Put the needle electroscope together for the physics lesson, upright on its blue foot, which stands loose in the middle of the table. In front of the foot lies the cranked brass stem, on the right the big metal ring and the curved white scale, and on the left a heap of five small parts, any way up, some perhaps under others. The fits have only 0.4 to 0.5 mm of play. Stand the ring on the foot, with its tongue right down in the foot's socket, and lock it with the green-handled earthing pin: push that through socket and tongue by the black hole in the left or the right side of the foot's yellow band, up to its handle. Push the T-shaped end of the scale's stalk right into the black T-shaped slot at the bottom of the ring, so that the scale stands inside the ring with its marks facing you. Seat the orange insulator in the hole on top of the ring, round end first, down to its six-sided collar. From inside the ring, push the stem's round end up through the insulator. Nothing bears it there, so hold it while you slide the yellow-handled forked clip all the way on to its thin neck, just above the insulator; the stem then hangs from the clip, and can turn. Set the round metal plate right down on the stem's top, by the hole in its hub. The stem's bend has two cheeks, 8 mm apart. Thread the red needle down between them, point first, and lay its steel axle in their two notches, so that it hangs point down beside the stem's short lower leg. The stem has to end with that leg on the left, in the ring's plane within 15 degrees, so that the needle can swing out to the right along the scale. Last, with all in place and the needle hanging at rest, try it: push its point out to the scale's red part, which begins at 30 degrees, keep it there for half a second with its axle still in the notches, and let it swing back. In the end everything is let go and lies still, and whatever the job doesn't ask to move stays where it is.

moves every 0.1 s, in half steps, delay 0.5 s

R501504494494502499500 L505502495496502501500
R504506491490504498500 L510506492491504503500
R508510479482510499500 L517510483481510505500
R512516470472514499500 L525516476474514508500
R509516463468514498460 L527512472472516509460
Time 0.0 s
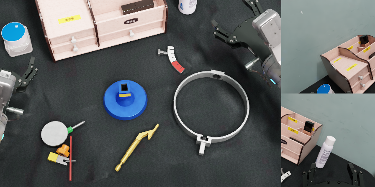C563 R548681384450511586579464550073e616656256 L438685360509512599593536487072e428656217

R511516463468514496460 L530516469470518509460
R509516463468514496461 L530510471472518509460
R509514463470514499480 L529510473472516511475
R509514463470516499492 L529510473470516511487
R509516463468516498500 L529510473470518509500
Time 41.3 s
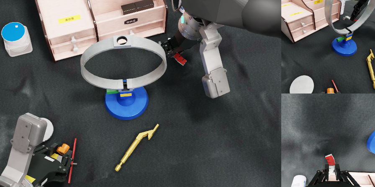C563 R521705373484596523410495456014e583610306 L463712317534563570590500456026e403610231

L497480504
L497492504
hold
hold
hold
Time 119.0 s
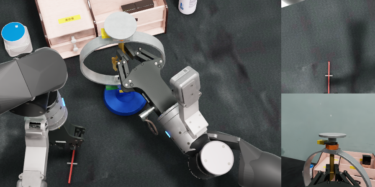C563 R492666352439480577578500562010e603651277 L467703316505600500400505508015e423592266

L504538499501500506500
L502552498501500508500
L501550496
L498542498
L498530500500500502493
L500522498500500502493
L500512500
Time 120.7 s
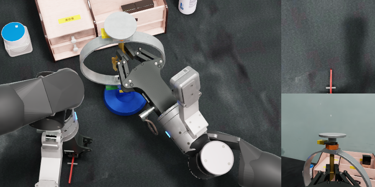C563 R492666352439480577578500562010e603651277 L467716316500600500400500508002e427599271

L500494498
L500488498
L500468500
L497450504
L499452508
L501460508e486486487
L501476506e490496490
L503490505
L502496502
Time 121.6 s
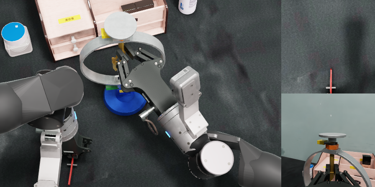C563 R492666352439480577578500562010e603651277 L467712315500600499400500508002e426597270

hold
hold
hold
hold
hold
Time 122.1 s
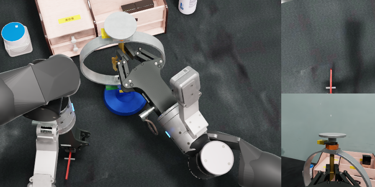C563 R492666352439480577578500562010e603651277 L468707316500600500400500508002e424594268

hold
L498484500502502498498
L498470502
L497448506507504497498
L497432506509506497498
L495440505509504497498
R500498500500500500514 L497440508507504497498
R500498500500500500508 L495432505507504497498
R500500500500500500505 L495432507507504495498
L495432505507502495498
L497428506507502495498
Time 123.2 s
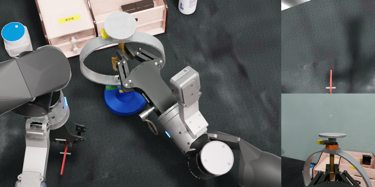C563 R492666352439480577578500562010e603651277 L467695316503600504401502511002e420588263

L497430508507504497498
R505502497 L495430507507502495498
R507502493 L495428507507502495498e484482467
R507504493 L495442505507500495498
R514508478 L497456506505500497498
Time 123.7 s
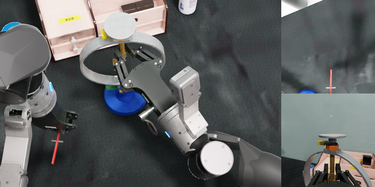C563 R492666352439479577578500562017e603651277 L466678316507599508401505515002e416581255

R524510466 L497462504503502496498
R520510457507496495500 L499476506
R514506458514494490500 L499492504
R500504464521490487500
R489500470525488484500 Le506484499
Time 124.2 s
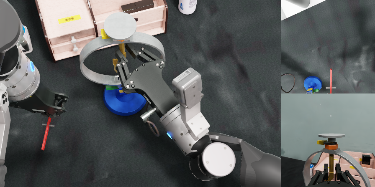C563 R494666350439479577578500562017e605651276 L465664317511599512402509516002e413577249

R485498473529486483500 Le506482499
R482494474532486481500 L497498504
R484494477530488481500
R482494476529486483500
R482494476529486483500
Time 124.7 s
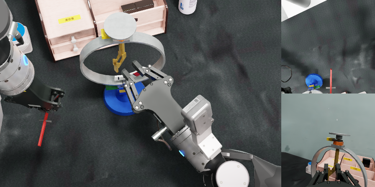C563 R495667340432474569573484566017e609650274 L465661317513598513402510517002e412576247

R484494477530486481500
R484494477530486481500
R483494479531488483500 Le506486499
R484494477531488483500 Le506484499
R484494477529486483500
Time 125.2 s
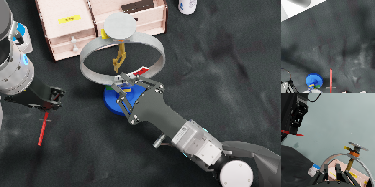C563 R490665333420469551560454566017e609648277 L465661318512598513402510517002e413574248

R484492477530486481500
R482490476532486481500e506486509
R482490474531486483500e505488509
R483490479529488485500
R484490477529488483500
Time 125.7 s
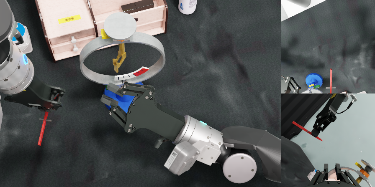C563 R485664326410471532542429556017e610644280 L465661318512598513402509517002e414572248

R482490474531486483500 Le508484499
R482490474531486483500 Le508484499
R482492476529486483500
R484492477529486483500
R484490477531486483500
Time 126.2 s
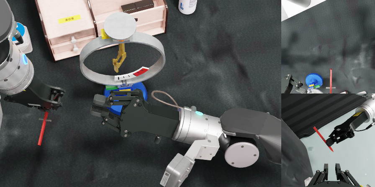C563 R480663319403481514523410538017e611640284 L465661318512598513402510517002e414572248

R484490477529486483500
R485490479527488486500
R491492484520492491500
R492496488516494493500
R492498488516494491500
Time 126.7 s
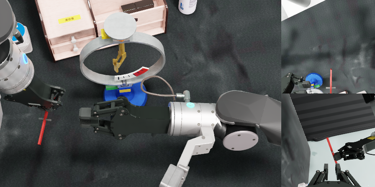C563 R476661313400496497504401513017e611634288 L465660318512598513402509517002e415570248

R492496488514494490500
R492494486514494492500
R492494488513494494500
R492496490511494494500
R495498493507496497500
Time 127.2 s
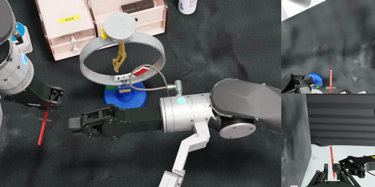C563 R473660309401507490494400495017e610630291 L465661318512598513402510517002e415570248

R497498493
R499500496
hold
hold
hold
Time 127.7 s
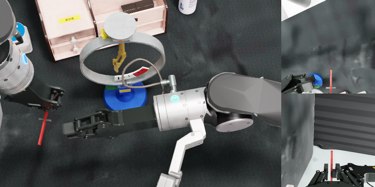C563 R471660307402513487488402485017e609628293 L465661318512598513402510517002e415570248

R491500494
R481500493500498502500
R473504493
R470506495498500502500
R475506493
R484506497
R488504498
R488504500
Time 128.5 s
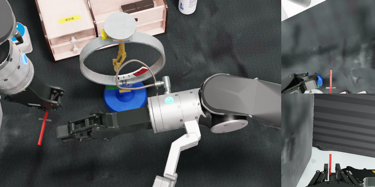C563 R468659305402512485490402485017e607628294 L465661318512598513402510517002e415570248

R486504498
R486506500
R488504498498500500493
R490504498498500500493
R494504499498500500495
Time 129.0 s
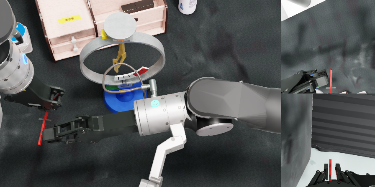C563 R463660304402512485490402485017e603630295 L465661318512598513402510517002e415570248

R496504499
R498502500500500500490
R500502500500500500491
hold
hold
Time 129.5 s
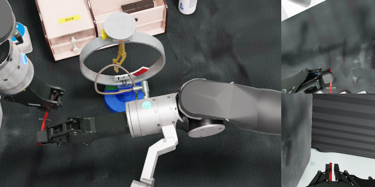C563 R460660304402512485490401486010e601631295 L465661318512598513402510517002e415570248

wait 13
L500500500500500500514
L500500500500500500511
L500500500500500500508
hold
hold
hold
